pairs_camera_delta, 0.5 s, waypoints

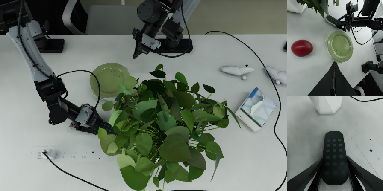R -184 121 852, 72 52 46, -37 85 -38, 55. L -32 -157 841, -50 76 40, -85 -36 -38, 0. Camera 834, 1 -46 -89

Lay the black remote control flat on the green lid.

R: position x=+1 y=-15 z=-33 rotation rx=-3.6 ry=+2.1 rz=-3.4 grip=-15 | L: position x=+0 y=+0 z=+0 rotation rx=-0.1 ry=+0.0 rz=-0.1
